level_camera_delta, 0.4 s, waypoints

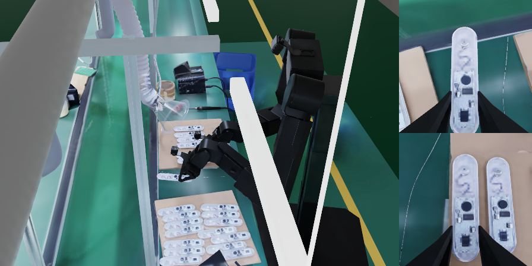R 17 1191 1550, -56 83 -3, -7 -1 100, 32. L -68 1157 1390, -55 83 8, 14 0 99, 32. Camera 1213, 0 56 83, 100 0 0

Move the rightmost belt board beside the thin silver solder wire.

R501507500499502499515 L500500500500500500488
